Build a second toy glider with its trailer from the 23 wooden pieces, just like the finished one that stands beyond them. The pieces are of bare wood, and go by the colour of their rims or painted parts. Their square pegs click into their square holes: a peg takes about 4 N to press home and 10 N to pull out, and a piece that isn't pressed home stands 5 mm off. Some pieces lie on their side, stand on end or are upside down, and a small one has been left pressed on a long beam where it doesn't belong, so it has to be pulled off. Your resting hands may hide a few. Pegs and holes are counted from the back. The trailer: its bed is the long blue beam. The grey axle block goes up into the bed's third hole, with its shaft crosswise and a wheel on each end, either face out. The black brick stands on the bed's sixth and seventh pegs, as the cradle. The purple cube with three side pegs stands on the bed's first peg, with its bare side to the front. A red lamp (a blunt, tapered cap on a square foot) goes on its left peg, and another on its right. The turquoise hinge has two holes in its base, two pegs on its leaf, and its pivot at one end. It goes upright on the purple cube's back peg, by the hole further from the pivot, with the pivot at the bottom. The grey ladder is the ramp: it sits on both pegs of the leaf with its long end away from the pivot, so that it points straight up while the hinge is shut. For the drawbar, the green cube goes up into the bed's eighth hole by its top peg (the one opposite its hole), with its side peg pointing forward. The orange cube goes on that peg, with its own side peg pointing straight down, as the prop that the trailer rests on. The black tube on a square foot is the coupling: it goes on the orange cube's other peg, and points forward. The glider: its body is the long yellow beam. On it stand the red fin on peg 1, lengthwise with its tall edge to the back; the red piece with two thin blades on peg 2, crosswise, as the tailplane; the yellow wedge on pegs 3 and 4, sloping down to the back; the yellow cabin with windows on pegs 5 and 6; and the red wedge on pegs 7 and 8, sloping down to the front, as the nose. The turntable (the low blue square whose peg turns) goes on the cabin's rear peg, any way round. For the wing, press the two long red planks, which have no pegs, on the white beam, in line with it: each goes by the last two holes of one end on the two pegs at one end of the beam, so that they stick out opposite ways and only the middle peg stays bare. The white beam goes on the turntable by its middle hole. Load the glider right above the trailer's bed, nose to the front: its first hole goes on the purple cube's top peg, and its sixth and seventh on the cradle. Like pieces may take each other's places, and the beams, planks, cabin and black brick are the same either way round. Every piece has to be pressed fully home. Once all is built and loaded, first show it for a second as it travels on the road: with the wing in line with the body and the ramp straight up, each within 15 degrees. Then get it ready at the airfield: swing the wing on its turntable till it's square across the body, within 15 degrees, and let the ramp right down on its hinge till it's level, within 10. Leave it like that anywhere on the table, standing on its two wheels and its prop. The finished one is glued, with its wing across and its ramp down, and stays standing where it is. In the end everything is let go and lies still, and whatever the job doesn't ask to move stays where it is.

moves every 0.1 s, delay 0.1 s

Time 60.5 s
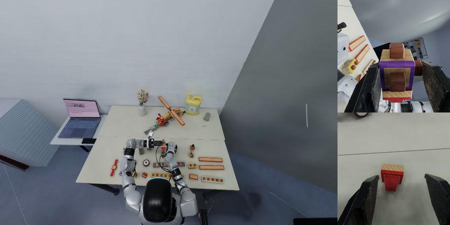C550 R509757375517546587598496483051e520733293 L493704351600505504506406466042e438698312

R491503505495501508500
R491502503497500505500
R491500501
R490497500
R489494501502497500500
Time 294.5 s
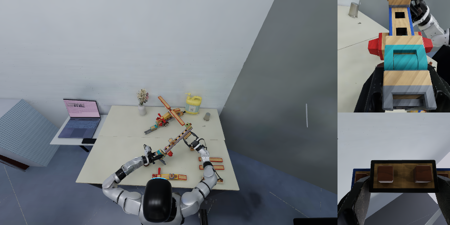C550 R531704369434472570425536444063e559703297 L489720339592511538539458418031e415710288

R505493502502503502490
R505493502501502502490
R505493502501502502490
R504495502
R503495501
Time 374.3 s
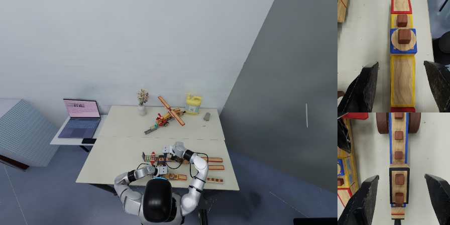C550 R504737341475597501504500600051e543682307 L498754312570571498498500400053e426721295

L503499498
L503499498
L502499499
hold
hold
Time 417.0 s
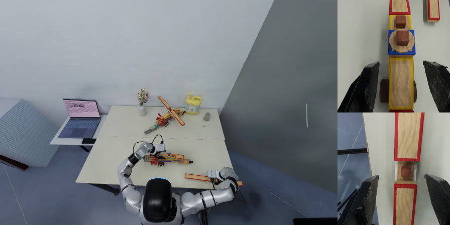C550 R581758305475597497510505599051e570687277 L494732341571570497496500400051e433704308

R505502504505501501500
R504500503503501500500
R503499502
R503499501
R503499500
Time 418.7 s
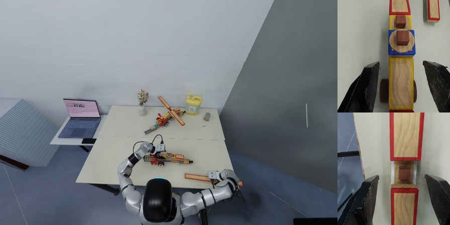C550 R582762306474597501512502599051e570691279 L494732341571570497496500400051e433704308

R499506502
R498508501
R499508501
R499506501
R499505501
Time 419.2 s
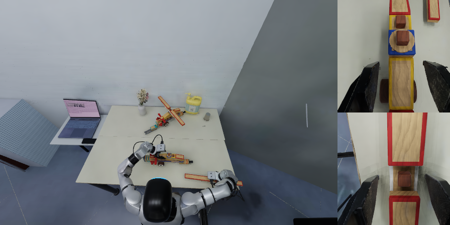C550 R581766306475597501512502599051e569693280 L494732341571570497496500400051e433704308

R499505502
R498504501
R499502502
R499500501501500500460
R499500501501500500460
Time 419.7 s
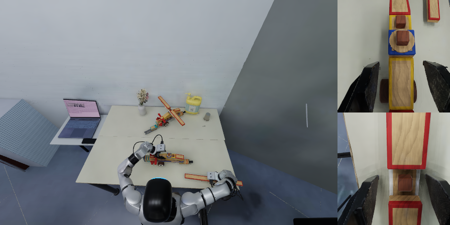C550 R581767306475597502512501599037e569694281 L494732341571570497496500400051e433704308

R499500500501500501463
R500500500500500500469
R500500500500500500469
R500500501500500500469
hold
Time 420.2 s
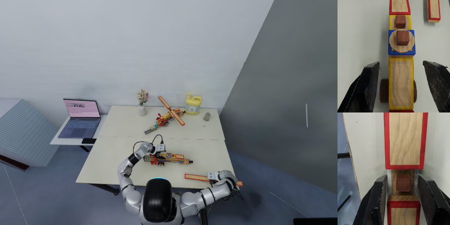C550 R581767306474597503512501599031e569694281 L494732341571570497496500400051e433704308

hold
hold
hold
R500494500 L489494496500497500500
R500488500 L477488492500493500500
R500478499 L470482488500491499500
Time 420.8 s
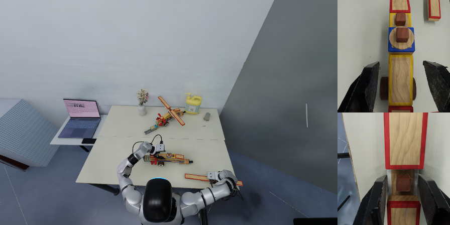C550 R581764307474596504512499599031e569691279 L488729341570571501501500400051e429703305

R501474496 L471481486499491499500
R491472499 L472481486499491499500
R481473503 L471481486499490499500
R472474507498498500490 L470481486500490499500
R470477507497498500490 L470481486500490498500
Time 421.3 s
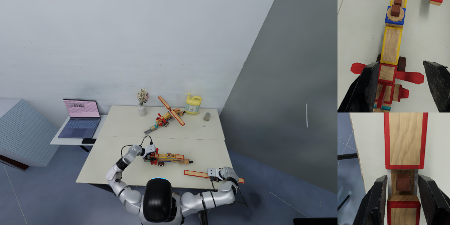C550 R577752309474596506513498599031e570684273 L475722336569571511515500401051e419698297

R469477509497498500490 L470481487500490498500
R468477512498498499490 L471481488500490498500
R467476514 L470480488500490499500
R467475515500497499490 L470481487499491499500
R467475516 L470480487499491499500
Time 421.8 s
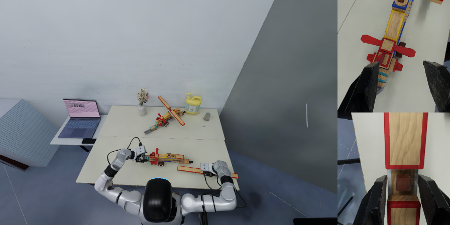C550 R564742315474596503512501599031e569681270 L461714331567571522531501405051e412692285

R467475517 L470480488500491498500
R464476517 L481485493500494498500
R463476517 L494490498501498498500e499497493
R463476517501498500490 L502495501
R463476517 L498500501
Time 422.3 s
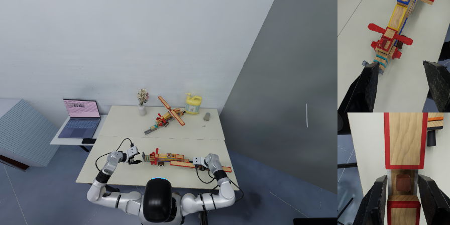C550 R550733322474597502511501599031e567678275 L454709328567570526536500407051e410686276

R463477517502498500490 L496502501
R463478517502498501490 L497502501
R462479518502498501490 L497502501
R462479519 L498501501
R462479519503499500490e482495526
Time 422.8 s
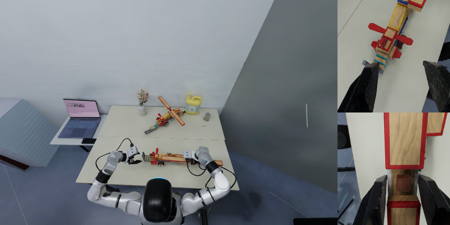C550 R535726329474597500509503600031e562675286 L453709329566571526538499407051e410687276

R462480519503499500490e480496525
R461480520503498501490
R461480521504499501490
R461482520504499501490
R461483520504499501490
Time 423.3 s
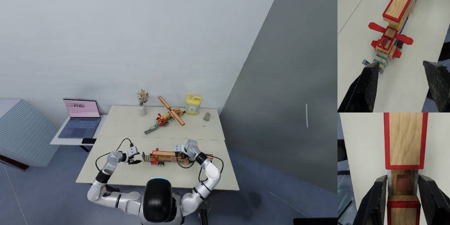C550 R519721337476597499507503600031e552673298 L453709329566570526538499407051e410687276

R461485520503499501490
R463486519503499502490
R473487514503499502490
R479489512504500502490
R480492511504499501490
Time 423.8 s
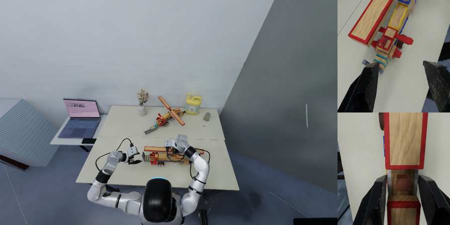C550 R506720344475597499507503600031e539673305 L453709329566570526538499407051e410687276

R479493510503499501490
R483493510503499501490
R486493508503499501490
R491494506503499500490
R495497504503499500490
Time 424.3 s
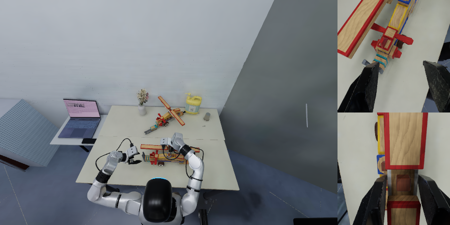C550 R501720347474597499507503600031e535674307 L453709329566570526538499407051e410687276

R498500503503499500490
R497502502503498500490
R497502501503498500490
R497501501503498500490
R497498501
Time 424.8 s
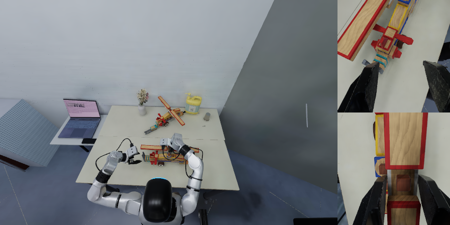C550 R501723347475597499506503600031e534675308 L453709329566570526538499407051e410687276

R497495502
R497494502
R497494502
R497494502
R497494502
R497495502
R498495502
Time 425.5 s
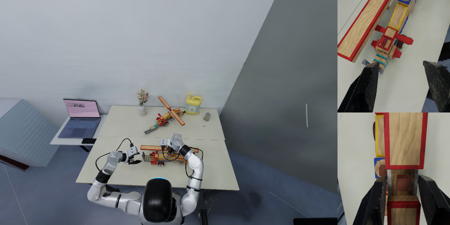C550 R500723347474597500506502600031e534675308 L453709329566570526538499407051e410687276

R499496501
hold
hold
hold
hold
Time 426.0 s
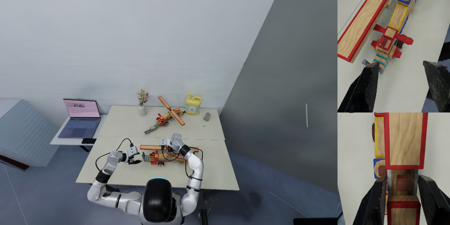C550 R500722347475597501505500600031e535675308 L453709329566570526538499407051e410687276

R500502494500501500490
R500504489500502500490
R499505485
R498505486499502501490
R498504488
R498504489
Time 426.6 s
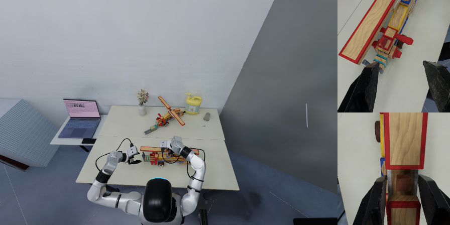C550 R500723343475597504508498600031e537674307 L453709329566570526538499407051e410687276

R498503491
R499505494
R499506497
R500507498
R500506498
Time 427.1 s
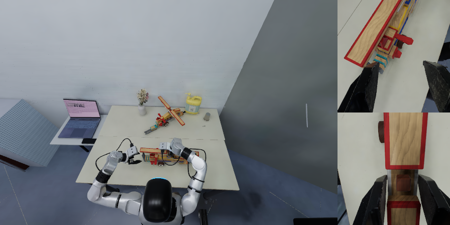C550 R500724342475597504508498600031e539674306 L453709329566570526538499407051e410687276

R500505497
R499503498
R499503497
R499503498
R499503498
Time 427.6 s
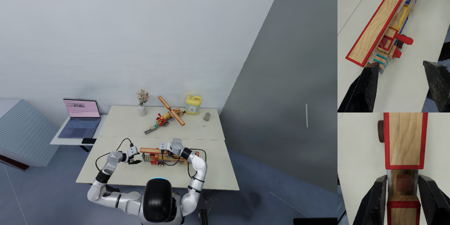C550 R500725341475597504508498600031e539675306 L453709329566570526538499407051e410687276

R500502498
hold
hold
hold
hold
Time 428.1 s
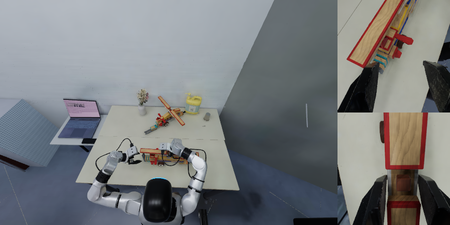C550 R500725341475597502508500600031e539675307 L453709329566570526538499407051e410687276

R500500500499501500490
R500501500
hold
R500502499
R499503500
R499503499
R499503500
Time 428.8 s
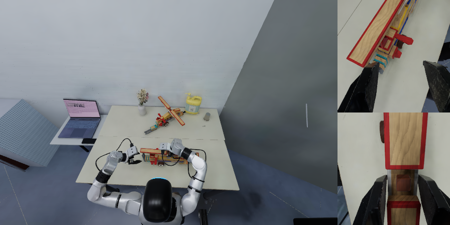C550 R500726341474597502509500600031e539675307 L453709329566570526538499407051e410687276

R500504500
R500504500
R500503500
R501504499
R501506499499500499490
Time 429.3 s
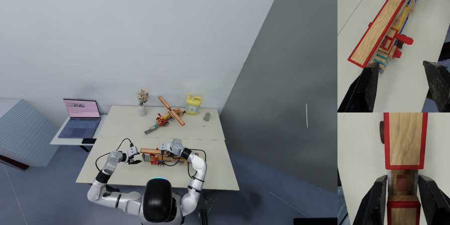C550 R500727341474597502509500600031e539676307 L453709329566570526538499407051e410687276

R501506499
R501508498
R502509498498500498490
R503510497498500498490
R503510497498501498490
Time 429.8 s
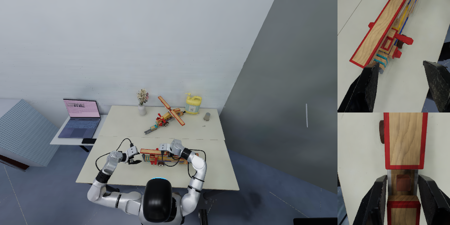C550 R500729341474597502509501600031e539677307 L453709329566570526538499407051e410687276

R503511496497501498490
R503513496497501498490
R500500500500500500490
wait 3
R500501500500500500521
R500501500500500500521
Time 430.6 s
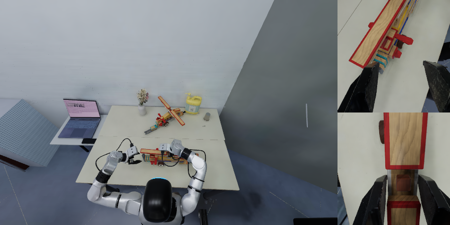C550 R500729341474597502510500600033e539677307 L453709329566570526538499407051e410687276

R500501500500500500518
hold
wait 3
R502493499
R503486499
R504477500
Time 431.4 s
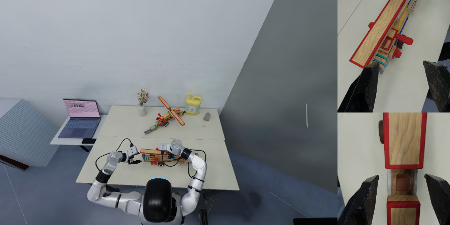C550 R500727341474597502509500600051e539676307 L453709329566570526538499407051e410687276

R504474501
R504482502
R504491502
R503497502
R502497503
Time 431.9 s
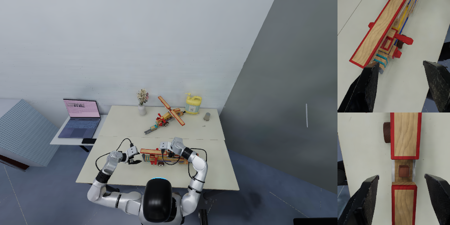C550 R501721340473596501509502600051e539673305 L453709329566570526538499407051e410687276

R501497502
R501497503
R501498502
hold
hold
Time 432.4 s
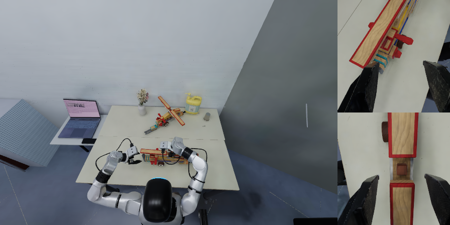C550 R501721341474597502510501600051e539672305 L453709329566570526538499407051e410687276

hold
hold
hold
hold
hold
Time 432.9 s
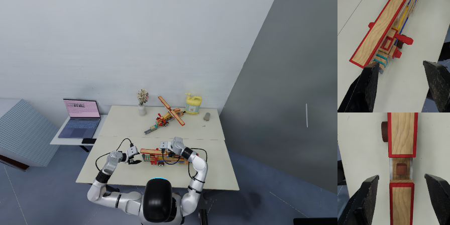C550 R501720341474597502510500600051e539672305 L453709329566570526538499407051e410687276

hold
hold
hold
hold
hold
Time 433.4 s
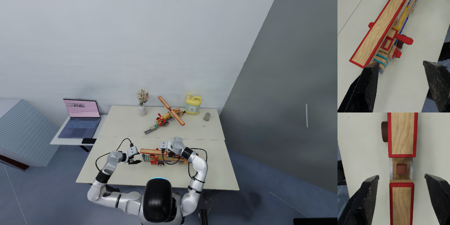C550 R501720341474597502510500600051e539672305 L453709329566570526538499407051e410688277

hold
R500490500500499499500 L511503507502499496500
R500480500 L523506513505498492500
R500474500 L533509516506497489500
R500475499499501500500 L535508515506496489500
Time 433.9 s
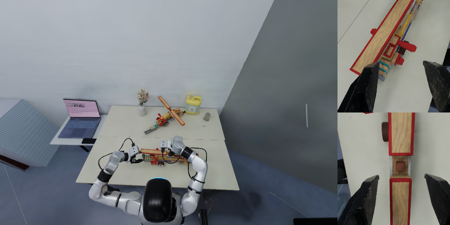C550 R501714341475597502509500600051e538670304 L459711332570564531540501408051e410692280

R500485500 L536507513506495489500
R501494500 L534506511506494490500
L524503506504496493500
L512501502502498497460
L504499500500500499460
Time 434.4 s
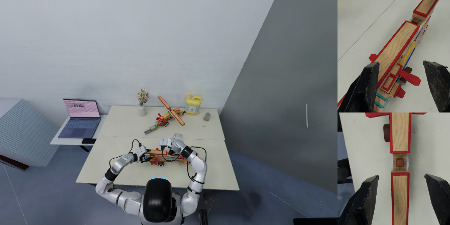C550 R501710341475597502510501599051e537668303 L471714337574553541547501412038e411700285

L503499499500501499463
L503499498500501499482
L503500498
L503499498
L502499499
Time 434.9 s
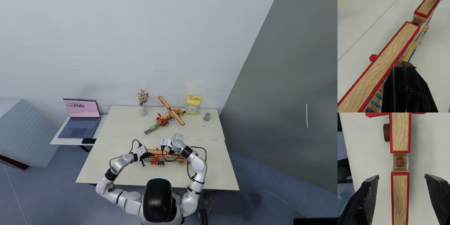C550 R501710341475597502510501599051e537668303 L471714336575553540547501412000e411701285

hold
L501509500
L501516500
L500518501
L499515502
L499513502
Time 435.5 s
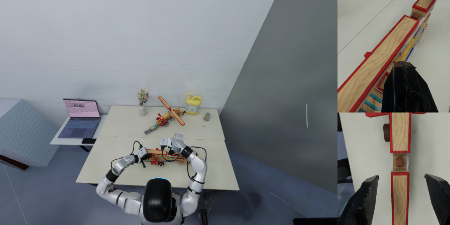C550 R501710341475597502510501599051e537667303 L472719336576552540547499412000e411704284

L499511501
L500510501
Re499495497 L500510501
Re498495497 L500510500
L499510500
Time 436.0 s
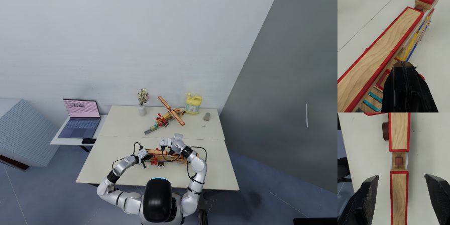C550 R502710341476597502510500600051e537667303 L472723336575552540547500412000e411706283

R499502500 L500507500
L500504500
L500502499
hold
L500502499
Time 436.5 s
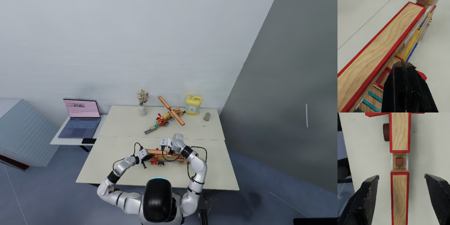C550 R501711341475597502510501599051e536666303 L472725336575552541547500412000e411707282

L499502499
L499502500
hold
hold
hold
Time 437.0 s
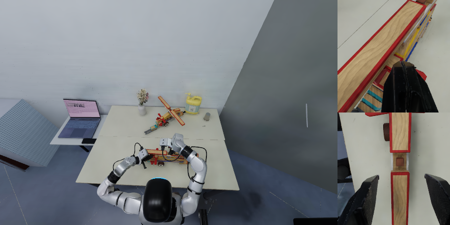C550 R501711341475597502510501599051e536666303 L471725336575552540547500412000e412707283

L500499505
L500499510500501501500
L499500517
L498504520
L498505522
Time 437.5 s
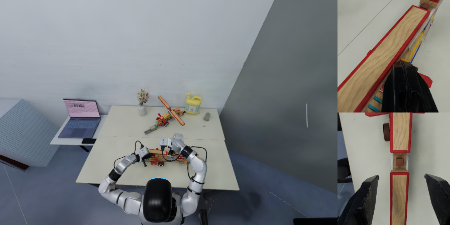C550 R501711341475597502510501599051e536666303 L472724341576552540546502411000e413707286

L499504523
L501503523
L503503522
L504503522
L506502522
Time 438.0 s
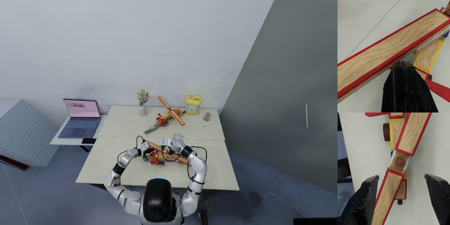C550 R501711341475597502510501599051e536666303 L474725351575553539546501411000e418708294

L508501521
L509501520
L511501519
L512501519
L514500518
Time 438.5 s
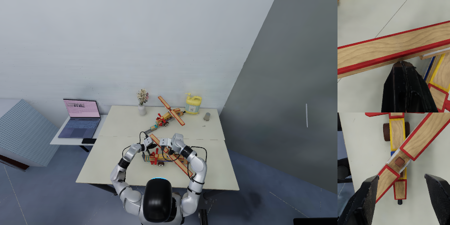C550 R501711341475597502510501599051e536666303 L479725359575553539546500411000e425707301

L515500517
L516499515
L517499514
L518498513
L519498512
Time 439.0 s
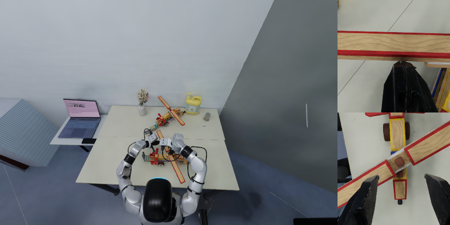C550 R501711341475597502510501599051e536666303 L486725365575553539546500411000e432707307

L519498510
L517498508
L514498506
L510497504
L509496503
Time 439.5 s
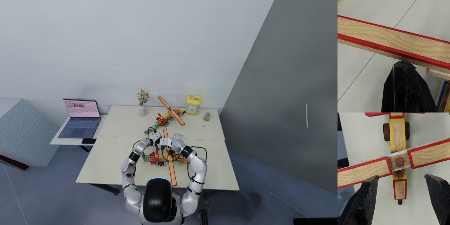C550 R501711341475597502510501599051e536666303 L492726368575554539547499412000e438706310

L510495502
L512495502
L510496502
L510496502
L510496502
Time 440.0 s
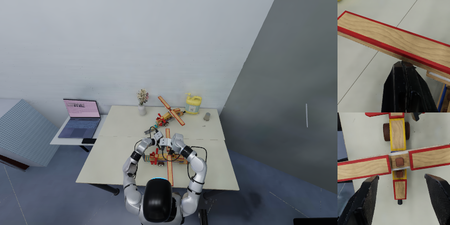C550 R501711341475597502510501599051e536666303 L494726369575554539547499412000e440706311

L509495501
L505496500
L504496500
L504495500
L504496500
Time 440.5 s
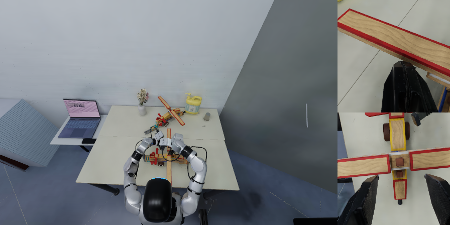C550 R501711341475597502510501599051e536666303 L496726369575553539547499412000e441706311

L504496500
L503497500
L502498500
L502499499
L501499499
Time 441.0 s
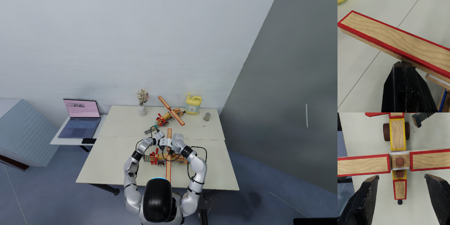C550 R501711341475597502510501599051e536666303 L496725369575553539546500411000e441705312

hold
hold
hold
L496493500
L492487500
L491474500
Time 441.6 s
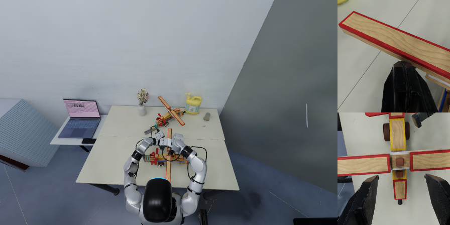C550 R501711341475597502510501599051e536666303 L495723369575554540546501411000e440704312

L492465499
L484477490497499502500
L473496481495499505500
L468507475494500507500
L471508472493501508500
